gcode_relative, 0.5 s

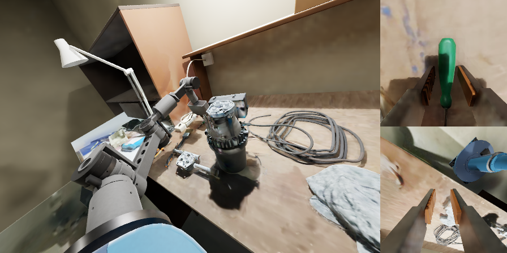R 370 -270 242, 0 0 -100, -73 68 0, 20. L 621 663 19, 27 6 -96, 19 -98 0, 30. Base. Head 57 42. Camera 206 37 441, 35 79 -50, 77 -55 -32

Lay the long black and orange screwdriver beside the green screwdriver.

T1 G91 G1 X0.0 Y0.0 Z0.0 A0.0 B0.0 C0.0 S19.5
T2 G91 G1 X-42.4 Y-14.3 Z70.5 A-0.1 B0.1 C0.1 S36.2
M100 (base) 0.1 0.1 0.0
